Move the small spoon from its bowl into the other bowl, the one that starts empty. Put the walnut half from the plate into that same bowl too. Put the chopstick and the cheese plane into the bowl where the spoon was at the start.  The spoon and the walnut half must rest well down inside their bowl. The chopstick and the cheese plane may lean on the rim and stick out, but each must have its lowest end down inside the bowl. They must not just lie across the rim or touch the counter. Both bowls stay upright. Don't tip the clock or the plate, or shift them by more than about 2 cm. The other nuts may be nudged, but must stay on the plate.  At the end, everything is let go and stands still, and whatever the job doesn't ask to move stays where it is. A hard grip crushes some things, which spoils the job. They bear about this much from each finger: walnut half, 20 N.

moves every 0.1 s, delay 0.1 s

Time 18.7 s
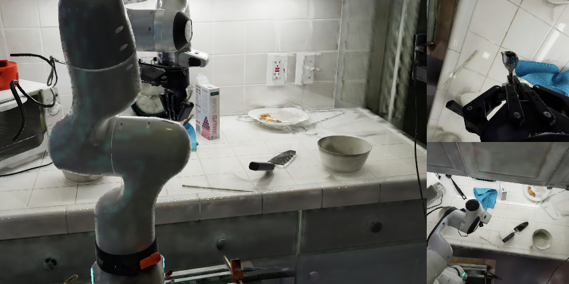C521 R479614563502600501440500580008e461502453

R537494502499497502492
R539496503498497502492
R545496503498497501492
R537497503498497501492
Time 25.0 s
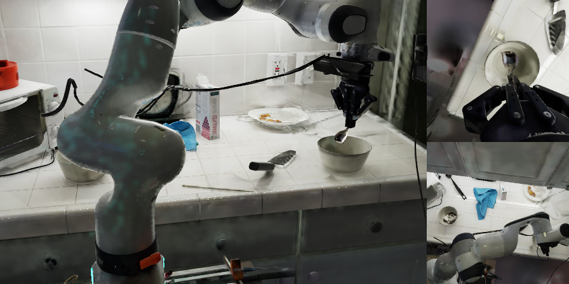C521 R593614566500600500436500577008e495523503

R508541502
R509537502
R508531502
R508525502
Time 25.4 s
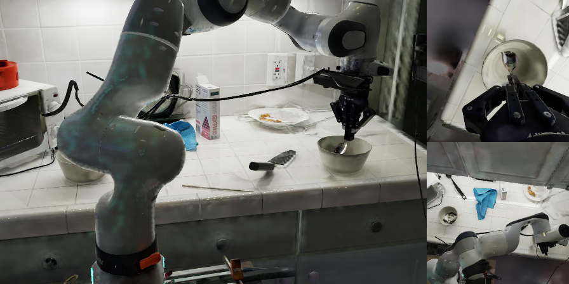C521 R594623567499600498436501577008e496526506

R507520502
R506517501
R506513501
R505512501
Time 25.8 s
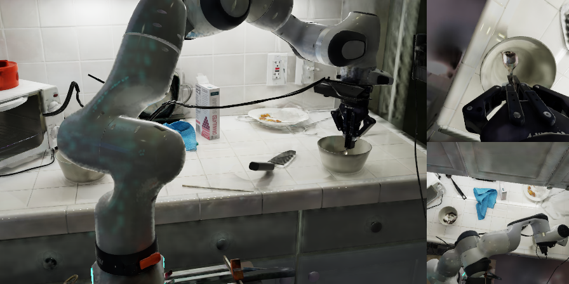C521 R594629567499600498436501577008e497529508

R504512501
R504513501
R504514501
R503513500
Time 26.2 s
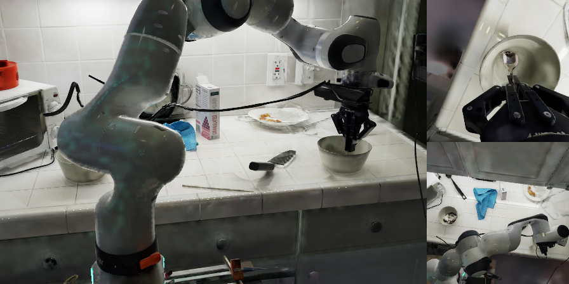C521 R595631567499600498436501577008e498530509

R503510500
R503507500
R502505501503499499515
R502505501503499499515
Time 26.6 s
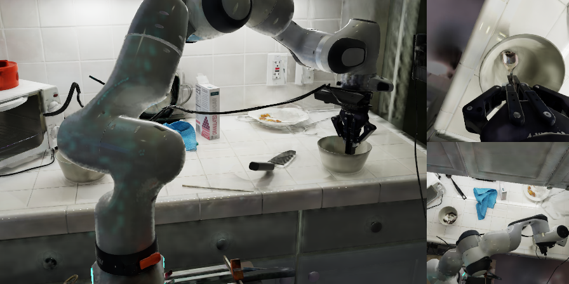C521 R595632567499600498436502577008e498530509

R502505501503499499514
R501504500502500500505
hold
hold
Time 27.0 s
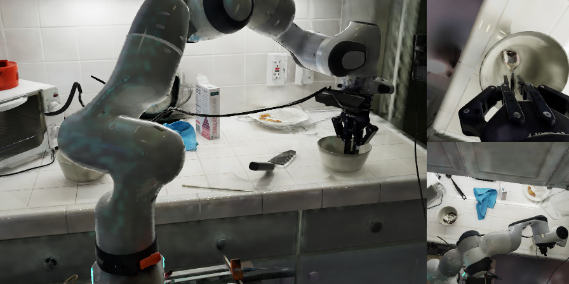C521 R596634567500600499436501577023e499530509

R498498501
R498498501
R498497500
R498497499
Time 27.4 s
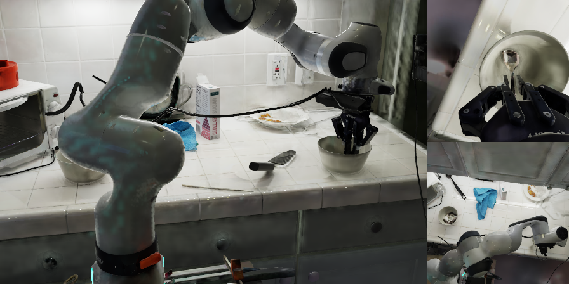C521 R596634567500600500436500577023e499530508

R498498499
R498499499
hold
hold
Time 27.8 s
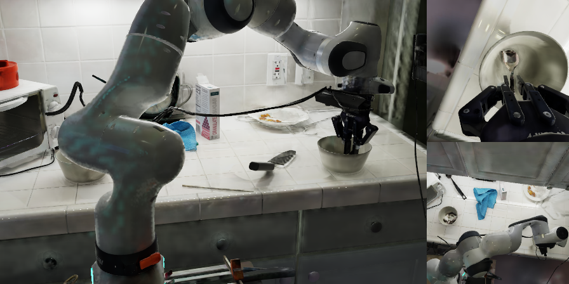C521 R596633567500600500436500577023e499530508

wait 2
R500485500
R500470500
R497454505500498500500
R493442510500496500500
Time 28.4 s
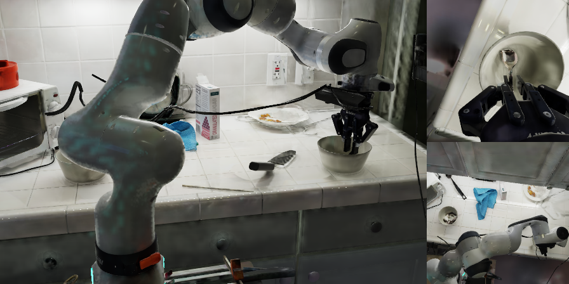C521 R596630568500600501436499577023e498529507

R487455521501492499500
R482474531503487499500
R480493535503485499500
R479505538503484499500
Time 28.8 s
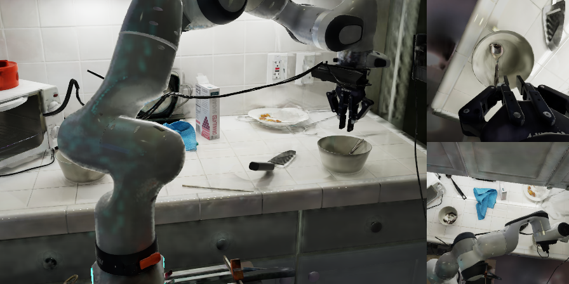C521 R592617575500600506430496572023e495524504

R481510541504484498500
R482510544505484498500
R489510532504488498500
R490511532504488498500
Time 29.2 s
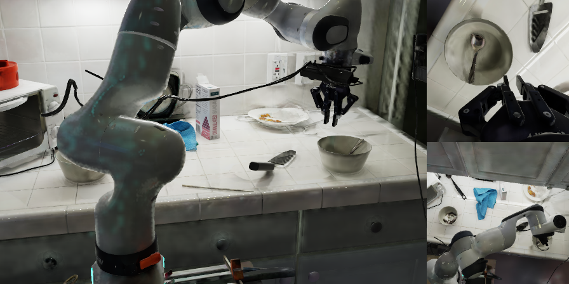C521 R583617588499599511419493558023e493525506

R490512535505487498500
R487513542506486498500
R492512533504489498500
R492512535504489498500
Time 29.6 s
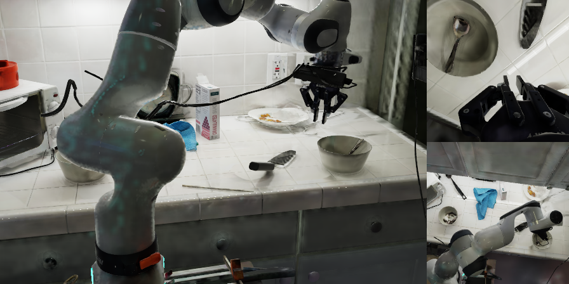C521 R578619595499599516413491548023e492525507

R491512539505488498500
R489512546506486498500
R494511538504489498500
R494512539505488498500
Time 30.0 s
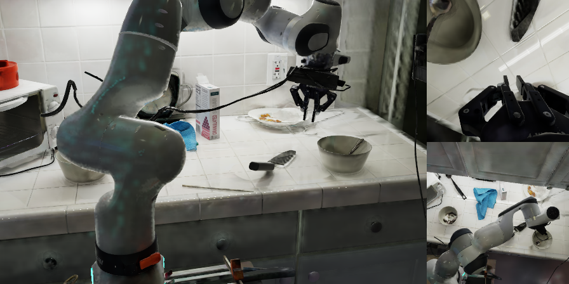C521 R572620605497598521408489537023e492527509

R493512542505487497500
R490513548506485497500
R495512539505489498500
R494512541505489498500
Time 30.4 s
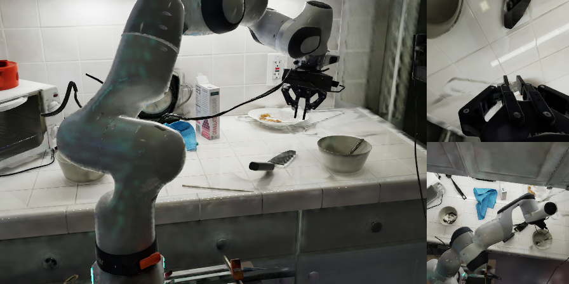C521 R566622616495596526403489522023e492530512

R493513543506488498500
R490513548507486498500
R494512539505489498500
R494513541505488498500
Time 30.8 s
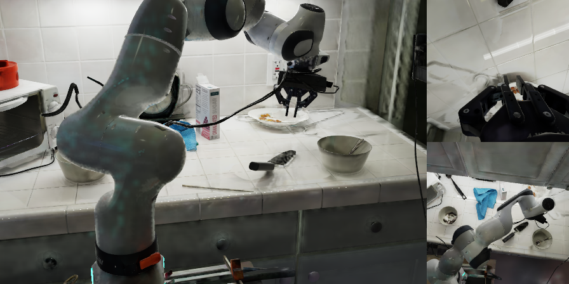C521 R562623624493595530401489512023e493533515

R493513544506487498500
R489514550507485498500
R494513540505489499500
R494514541505489499500
